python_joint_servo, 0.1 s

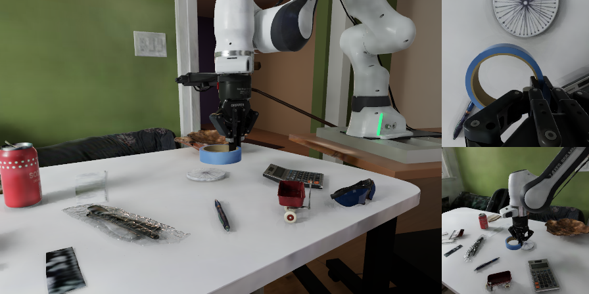R joints 13 32 12 -110 -9 142 -84, 568 259 92, 0 0 -100, -92 -40 0, 11. Camera 769 948 239, -23 -95 -20, -97 24 0
arm.servo_j([0.233, 0.551, 0.203, -1.916, -0.152, 2.472, -1.474])
arm.gripper.move(0.011)

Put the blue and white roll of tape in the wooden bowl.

arm.servo_j([0.178, 0.488, 0.205, -1.993, -0.101, 2.496, -1.480])
arm.gripper.move(0.000)
